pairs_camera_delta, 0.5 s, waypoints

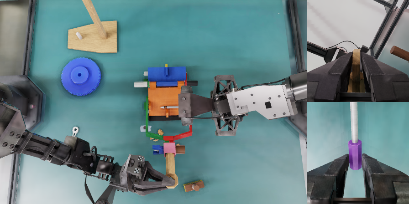R 185 12 747, 6 5 100, -2 -100 5, 14. L 39 194 631, 96 18 -20, 5 60 80, 7. Camera 792, -5 -22 -97

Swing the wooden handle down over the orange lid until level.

R: position x=-16 y=+0 z=+1 rotation rx=+0.0 ry=+0.5 rz=-0.1 grip=-14 | L: position x=+1 y=+0 z=+0 rotation rx=-0.1 ry=+0.1 rz=+0.0 grip=-7
